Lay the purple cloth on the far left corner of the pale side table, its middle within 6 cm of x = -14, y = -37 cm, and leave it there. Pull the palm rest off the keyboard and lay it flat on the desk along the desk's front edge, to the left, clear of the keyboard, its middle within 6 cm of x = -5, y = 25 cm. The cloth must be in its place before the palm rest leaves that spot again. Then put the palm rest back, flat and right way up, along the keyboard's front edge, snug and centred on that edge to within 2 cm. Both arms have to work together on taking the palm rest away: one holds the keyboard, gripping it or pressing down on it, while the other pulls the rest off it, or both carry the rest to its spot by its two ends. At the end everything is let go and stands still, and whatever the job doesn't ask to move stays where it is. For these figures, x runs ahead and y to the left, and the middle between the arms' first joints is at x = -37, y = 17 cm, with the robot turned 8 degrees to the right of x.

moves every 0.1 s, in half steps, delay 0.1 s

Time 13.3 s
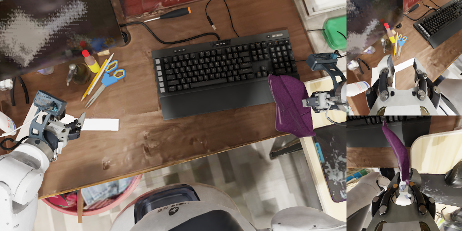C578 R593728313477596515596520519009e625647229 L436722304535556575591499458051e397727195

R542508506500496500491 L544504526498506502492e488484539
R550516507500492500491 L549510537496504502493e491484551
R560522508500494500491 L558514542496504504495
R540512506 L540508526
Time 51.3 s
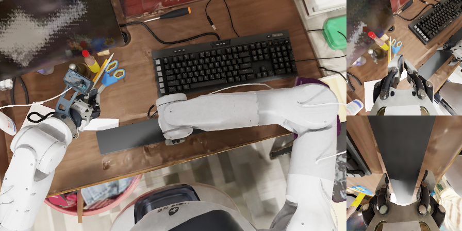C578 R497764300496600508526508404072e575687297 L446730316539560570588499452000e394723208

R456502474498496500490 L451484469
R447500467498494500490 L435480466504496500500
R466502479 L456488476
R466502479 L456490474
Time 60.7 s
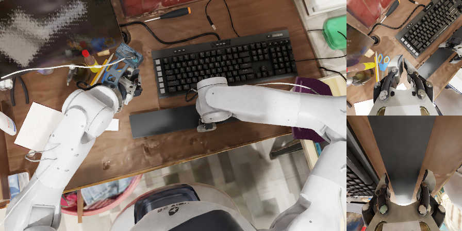C578 R524767312497600507521507402072e599688289 L476735332541569560583499445000e410722237

R547496512 L553512531
R557498513 L567516532
R539496510 L548512523
R539496510 L548512523
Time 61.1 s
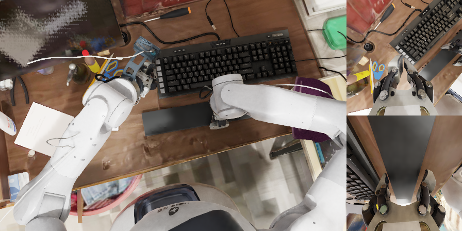C578 R534767314497600507521507402072e607687284 L486738337541569559583499444000e416720243

R547496510 L557514530
R557498513 L569516531
R537498510e524488478 L548512523
R525498510e513486487 L546512524
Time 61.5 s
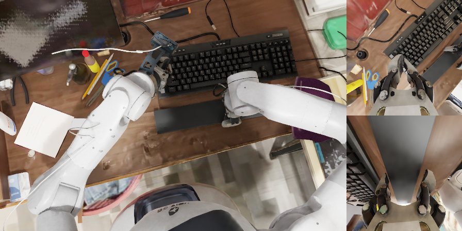C578 R544767316497600507521507402072e613687279 L497741342541569559583499444000e425720248

R525498514 L556514529
R526500519 L567516530
R519500514 L548512523
R507498507 L546512522
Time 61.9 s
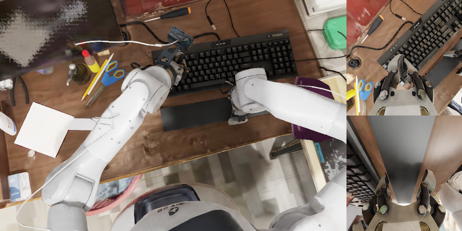C578 R548767318497600507521507403072e615686277 L508744347541569559583499444000e434718253

R502496504 L556514529
R500496504 L567516530
R500496504 L546512522
R500496504 L542514522
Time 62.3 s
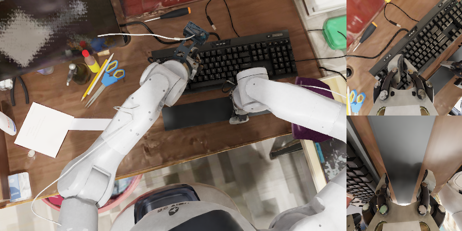C578 R549767318497600507521507403072e616686276 L518747352541569559583499444000e444715257

R500498504 L544516524
L546516518
Re498486502 L535512517
Re498486502 L527510515
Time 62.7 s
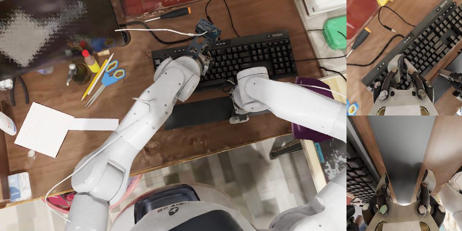C578 R549767318497600507521507402072e616686276 L527750356541569559583499444000e453711259

L515512509
L508516505
L502516502
L504512500
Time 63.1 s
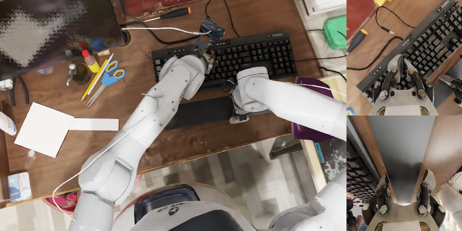C578 R549767318497600507521507403072e615684277 L529753358540569560583499445000e458709259

L506512499e497490506
L506512499e497490506
L495510506
L495510506
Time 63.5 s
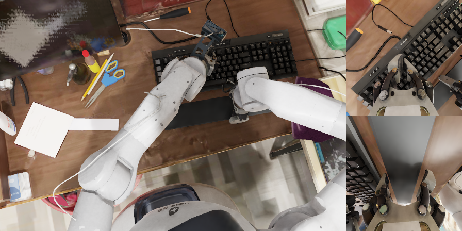C578 R549767318497600507521508403072e615684277 L530756358541569559583499444000e458708260

L500506502
L504500500
L504498500
L504498500
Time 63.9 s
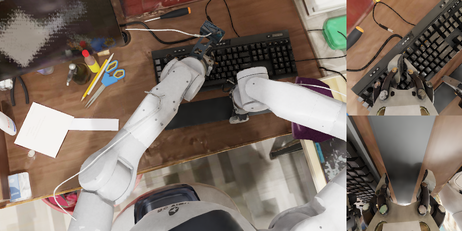C578 R549767318497600507521508403072e615684277 L530757358540570559583499445000e458708260

L504498500
L504498500
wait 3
R499500506 L500504500
R499502512 L500508500
R499504516500502500490 L500512500
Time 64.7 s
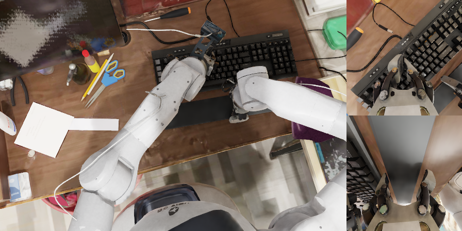C578 R549767319497600507521508402072e615684277 L530757358540569560583499444000e458708260

R497504516 L500514498
R497502510500500500514 L500516496
R499500506502500502508 L498520496
R500494500518500504505 L498524496
